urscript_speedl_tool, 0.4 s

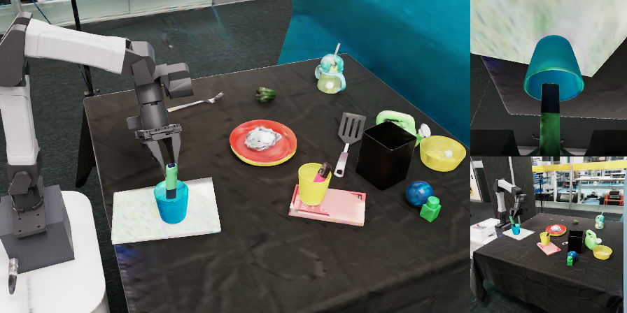R -136 634 778, 19 85 -49, 92 3 40, 20. Camera 805, 0 61 79, 100 0 0

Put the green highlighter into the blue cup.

speedl(in_tool([0.042, 0.000, 0.042, 0.00, 0.00, 0.00]), a=5)
rq_move(238)
